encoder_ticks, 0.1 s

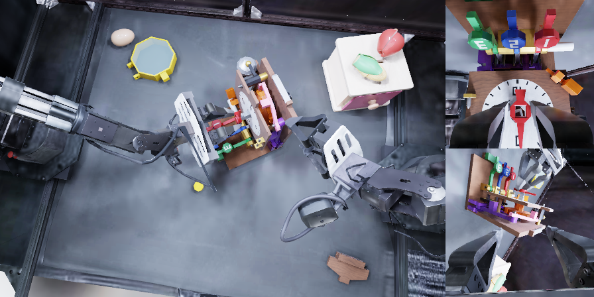R joints 21 -24 41 -55 54 -9, 27 -127 225, 48 62 -62, 32 53 78, 67. L joints -4 7 38 104 30 55, 75 -7 127, 44 -73 -52, 86 51 2, 22. Camera -128 -18 718, 23 4 -97, 13 -99 -1
2286,1776,2511,1420,2664,1947,67,2007,2128,2477,3227,2386,2679,22

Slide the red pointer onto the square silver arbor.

2286,1776,2511,1420,2664,1947,67,2010,2133,2461,3230,2384,2680,12
